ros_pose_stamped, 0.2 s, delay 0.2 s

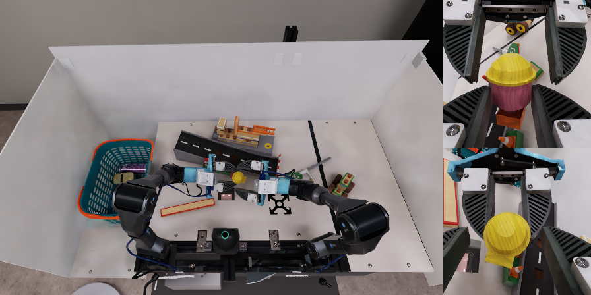R 239 -15 145, 33 89 -31, 81 -11 57, 76. L 253 8 133, 10 -95 -31, -82 10 -57, 40. Camera -196 35 1006, 56 2 -83, 0 -100 -2
right_pose: {position: {x: 0.2394, y: -0.0152, z: 0.1450}, orientation: {x: -0.485, y: -0.647, z: -0.564, w: 0.165}}
right_gripper: {position: 0.0758}
left_pose: {position: {x: 0.2532, y: 0.0078, z: 0.1334}, orientation: {x: 0.399, y: -0.702, z: 0.539, w: 0.238}}
left_gripper: {position: 0.0395}

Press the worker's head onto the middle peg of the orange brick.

right_pose: {position: {x: 0.2413, y: -0.0152, z: 0.1461}, orientation: {x: -0.486, y: -0.646, z: -0.566, w: 0.163}}
right_gripper: {position: 0.0766}
left_pose: {position: {x: 0.2529, y: 0.0076, z: 0.1335}, orientation: {x: 0.400, y: -0.702, z: 0.539, w: 0.238}}
left_gripper: {position: 0.0000}
